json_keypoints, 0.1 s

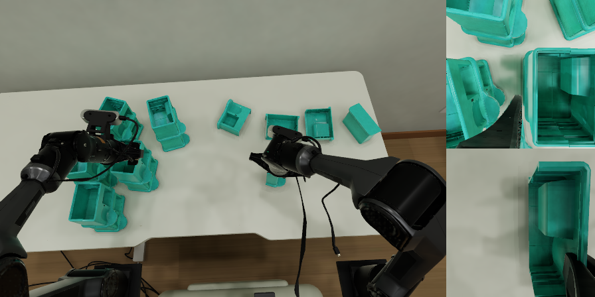R 289 -128 99, 16 -16 -97, -37 -92 9, 2. L 311 299 195, 34 -5 -94, -11 -99 1, 87. Camera 25 8 852, 40 3 -91, -1 -100 -4
{"right": {"points": [270.0, -108.6, 216.3, 293.4, -117.5, 98.4, 285.2, -138.1, 100.4]}, "left": {"points": [270.4, 304.4, 308.1, 305.1, 245.3, 195.9, 317.0, 351.9, 194.8]}}

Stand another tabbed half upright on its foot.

{"right": {"points": [253.4, -40.3, 225.9, 279.7, -41.7, 108.5, 276.6, -61.4, 109.7]}, "left": {"points": [270.4, 304.5, 308.1, 305.1, 244.9, 195.9, 317.1, 352.6, 194.7]}}
